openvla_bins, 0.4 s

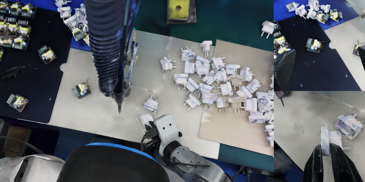R 35 99 663, -50 -45 74, 85 -40 33, 10. L -327 -82 583, 53 -46 71, 77 61 -18, 82. Camera 718, 0 -21 -98

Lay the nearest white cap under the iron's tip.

110 126 127 144 117 75 0 128 128 128 128 128 128 255
